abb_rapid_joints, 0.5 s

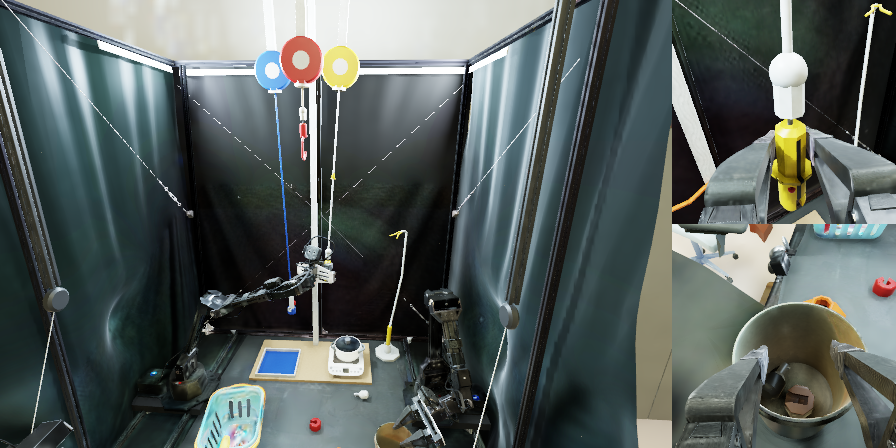R joints 104 -8 63 101 -74 -36, -235 -317 144, -25 91 -34, 96 27 1, 49. L joints -5 21 -42 83 71 -68, 163 -64 518, 91 -42 2, -42 -91 -3, 20. Camera -999 -168 1026, 96 6 -28, 6 -100 1
T_ROB_R: MoveAbsJ [104.3,-8.0,63.4,101.0,-74.3,-35.8], vmax, fine, tool0;
T_ROB_R: g_MoveTo 49.3;
T_ROB_L: MoveAbsJ [-4.6,21.1,-41.8,83.2,70.7,-67.6], vmax, fine, tool0;
T_ROB_L: g_MoveTo 20.0;

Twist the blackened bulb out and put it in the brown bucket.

T_ROB_R: MoveAbsJ [104.3,-13.2,61.9,103.1,-76.0,-42.7], vmax, fine, tool0;
T_ROB_R: g_MoveTo 50.3;
T_ROB_L: g_MoveTo 0.0;
